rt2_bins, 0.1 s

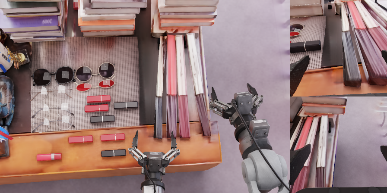R 426 -206 183, 81 13 -57, 15 -99 -1, 100. L 313 2 58, 94 -2 -35, -1 -100 3, 100. Camera 109 26 1384, 23 1 -97, 2 -100 0

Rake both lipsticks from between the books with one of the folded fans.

0 128 128 128 128 128 128 0 128 127 127 129 125 128 0
